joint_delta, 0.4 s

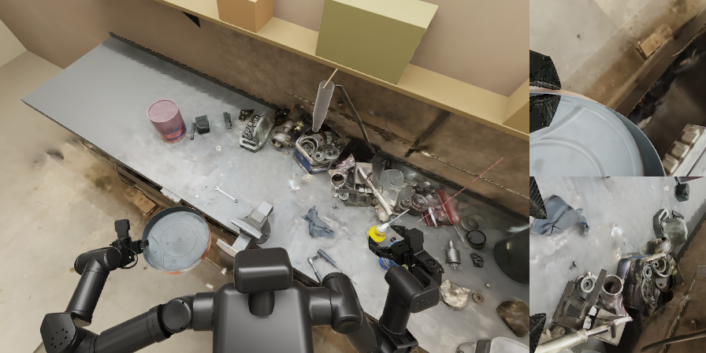R joints 22 -24 -71 -152 6 74 96, 267 -453 283, 77 26 -58, 36 -93 5, 95. L joints 76 69 65 -110 96 48 17, 327 556 48, 43 8 -90, 18 -98 -1, 4. Camera -48 -15 1302, 49 -1 -87, -4 -100 -1

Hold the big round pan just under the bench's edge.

L511534406537474392473496
